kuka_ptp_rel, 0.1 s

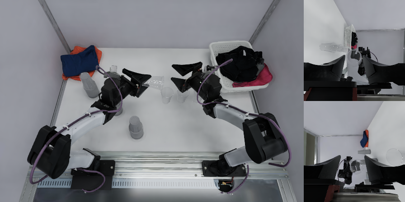R joints 22 86 41 41 -14 88, 384 -74 256, 81 58 -8, -6 -5 -100, 88. L joints -28 74 39 26 8 -80, 339 58 249, 79 -58 -18, 6 -21 97, 58. Camera -150 36 951, 48 0 -88, 1 -100 0

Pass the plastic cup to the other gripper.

R: PTP_REL {A1 -0.01, A2 0.02, A3 0.05, A4 -0.05, A5 -0.01, A6 0.00}
R: GRIP(89.6)
L: PTP_REL {A1 -1.12, A2 0.74, A3 0.14, A4 0.99, A5 -0.96, A6 -0.28}
L: GRIP(56.3)
